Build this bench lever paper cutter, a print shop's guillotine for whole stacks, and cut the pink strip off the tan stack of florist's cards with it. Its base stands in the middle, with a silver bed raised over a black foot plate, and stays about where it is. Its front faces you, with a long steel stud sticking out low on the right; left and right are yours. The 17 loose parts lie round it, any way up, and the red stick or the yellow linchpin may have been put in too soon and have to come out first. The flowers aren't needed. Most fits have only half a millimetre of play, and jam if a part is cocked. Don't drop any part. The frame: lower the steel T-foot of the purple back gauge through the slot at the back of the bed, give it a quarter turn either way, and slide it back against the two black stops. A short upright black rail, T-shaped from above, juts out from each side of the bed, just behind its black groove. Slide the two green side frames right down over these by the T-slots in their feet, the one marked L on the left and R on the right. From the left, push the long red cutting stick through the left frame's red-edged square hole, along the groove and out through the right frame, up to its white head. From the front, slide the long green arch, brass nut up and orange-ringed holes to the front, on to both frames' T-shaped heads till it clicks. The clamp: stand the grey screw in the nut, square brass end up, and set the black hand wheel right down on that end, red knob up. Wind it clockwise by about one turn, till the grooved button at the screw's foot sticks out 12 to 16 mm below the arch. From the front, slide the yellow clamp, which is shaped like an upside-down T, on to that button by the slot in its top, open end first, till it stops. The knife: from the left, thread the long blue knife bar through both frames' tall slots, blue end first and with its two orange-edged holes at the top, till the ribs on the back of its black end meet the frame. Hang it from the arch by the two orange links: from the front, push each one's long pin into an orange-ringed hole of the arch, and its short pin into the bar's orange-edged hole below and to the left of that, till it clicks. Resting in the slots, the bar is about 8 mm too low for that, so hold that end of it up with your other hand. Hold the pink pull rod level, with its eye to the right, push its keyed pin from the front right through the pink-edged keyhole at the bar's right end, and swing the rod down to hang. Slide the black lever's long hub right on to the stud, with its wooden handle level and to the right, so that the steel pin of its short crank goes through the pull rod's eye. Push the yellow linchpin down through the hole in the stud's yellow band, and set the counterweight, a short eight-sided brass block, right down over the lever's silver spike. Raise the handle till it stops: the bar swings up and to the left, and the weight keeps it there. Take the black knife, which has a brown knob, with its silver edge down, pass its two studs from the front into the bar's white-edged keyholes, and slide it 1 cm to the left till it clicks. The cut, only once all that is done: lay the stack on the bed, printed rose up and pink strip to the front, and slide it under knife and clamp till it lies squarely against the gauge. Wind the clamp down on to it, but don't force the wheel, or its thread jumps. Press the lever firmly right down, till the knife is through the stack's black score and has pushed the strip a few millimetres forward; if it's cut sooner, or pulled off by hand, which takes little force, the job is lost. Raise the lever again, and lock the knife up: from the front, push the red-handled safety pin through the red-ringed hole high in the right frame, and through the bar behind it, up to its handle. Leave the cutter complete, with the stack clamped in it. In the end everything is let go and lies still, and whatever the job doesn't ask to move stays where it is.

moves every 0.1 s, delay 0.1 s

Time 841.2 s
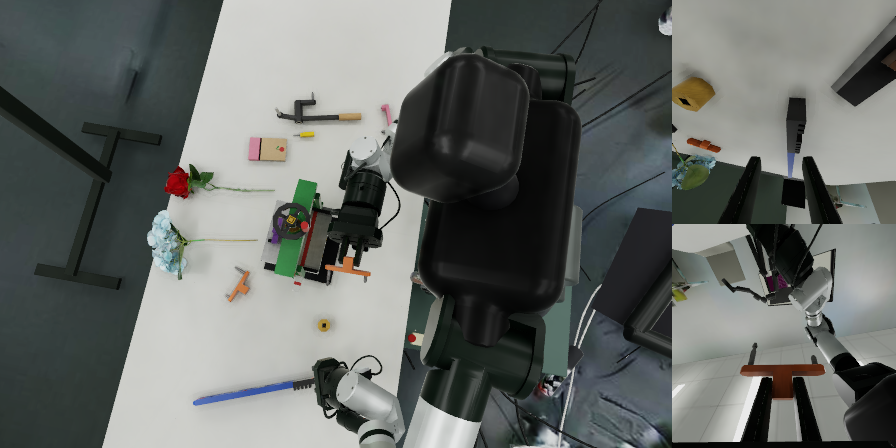C577 R507728280477480405596480480020e568728382 L487795215453588503514510401042e525685179

L498511493492498502500
L498505497496499501500
hold
hold
